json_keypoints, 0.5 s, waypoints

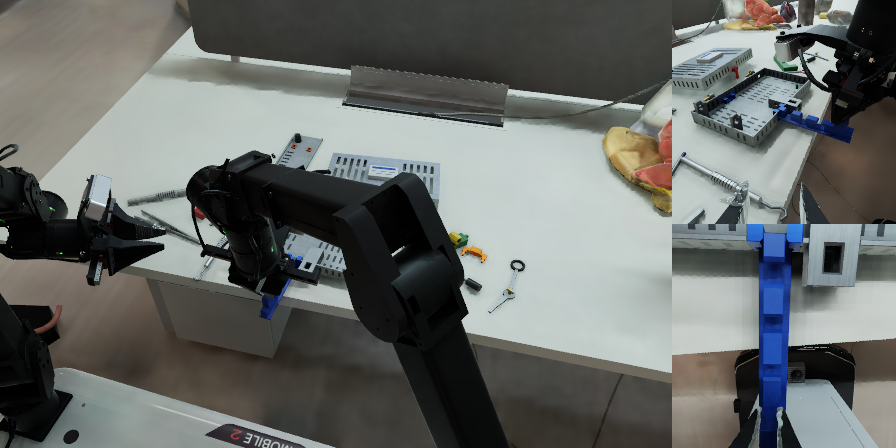R 248 67 45, 18 -1 -98, -4 -100 1, 10. L 253 246 98, 43 -89 -16, -90 -44 0, 28. Camera -213 -181 690, 68 21 -70, 30 -95 0
{"right": {"points": [226.1, 68.8, 163.4, 248.1, 82.0, 45.2, 246.9, 52.3, 45.4]}, "left": {"points": [200.8, 352.0, 116.6, 231.0, 235.0, 97.6, 274.2, 256.0, 97.4]}}

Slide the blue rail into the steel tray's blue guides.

{"right": {"points": [289.4, 66.6, 164.3, 311.5, 74.9, 46.2, 310.6, 54.9, 46.3]}, "left": {"points": [201.1, 352.1, 116.4, 231.2, 235.0, 97.5, 274.6, 256.2, 97.3]}}
